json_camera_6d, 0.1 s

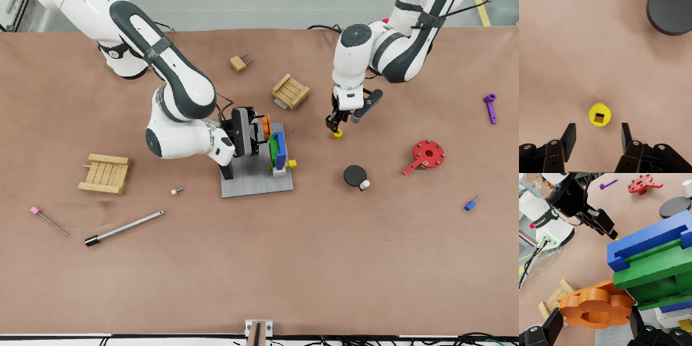R 11 -136 858, 73 -20 65, 11 98 17, 74. L 278 -170 959, 14 46 88, -69 68 -24, 54. Camera 932, -2 -34 -94
{"right": {"position": [0.011, -0.136, 0.858], "rotation": [0.671, 0.049, -0.740, 0.113, 0.979, 0.168], "gripper": 0.074}, "left": {"position": [0.278, -0.170, 0.959], "rotation": [0.707, 0.573, -0.415, -0.692, 0.680, -0.242], "gripper": 0.054}}

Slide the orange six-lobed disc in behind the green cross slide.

{"right": {"position": [0.012, -0.131, 0.860], "rotation": [0.675, 0.053, -0.736, 0.106, 0.980, 0.168], "gripper": 0.034}, "left": {"position": [0.278, -0.170, 0.959], "rotation": [0.707, 0.573, -0.415, -0.693, 0.680, -0.242], "gripper": 0.053}}
